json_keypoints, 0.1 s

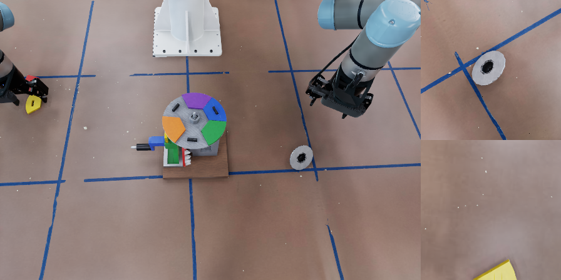R 313 -536 10, 0 0 -100, 7 -100 0, 87. L 492 376 178, -1 4 -100, -52 -85 -3, 88. Camera 863 -5 804, -43 7 -90, 7 100 4
{"right": {"points": [313.0, -536.7, 129.5, 308.6, -483.2, 9.7, 316.6, -589.6, 9.4]}, "left": {"points": [493.4, 370.8, 298.3, 463.8, 330.2, 176.8, 519.9, 421.9, 180.0]}}

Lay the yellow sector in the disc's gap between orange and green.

{"right": {"points": [313.1, -536.6, 129.4, 308.9, -484.8, 9.5, 316.5, -588.0, 9.3]}, "left": {"points": [493.5, 370.6, 298.4, 463.9, 330.1, 176.9, 519.9, 421.7, 180.1]}}
